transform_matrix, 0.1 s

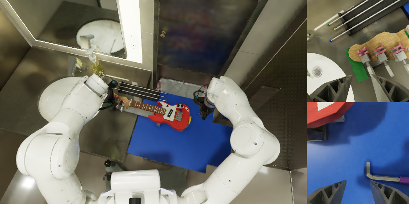R 472 -336 75, 5 4 -100, 93 -37 3, 26. L 524 166 171, 37 -3 -93, -65 -72 -24, 28. Camera 40 -39 1083, 44 -2 -90, -2 -100 1
right matrix: 0.372 0.927 0.050 0.472 0.926 -0.375 0.045 -0.336 0.060 0.030 -0.998 0.075; gripper: 0.026
left matrix: 0.659 -0.655 0.371 0.524 -0.697 -0.716 -0.026 0.166 0.283 -0.242 -0.928 0.171; gripper: 0.028

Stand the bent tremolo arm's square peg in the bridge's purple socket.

right matrix: 0.371 0.928 0.042 0.478 0.928 -0.372 0.018 -0.341 0.032 0.032 -0.999 0.072; gripper: 0.025
left matrix: 0.659 -0.655 0.370 0.524 -0.697 -0.716 -0.026 0.166 0.282 -0.241 -0.929 0.171; gripper: 0.029
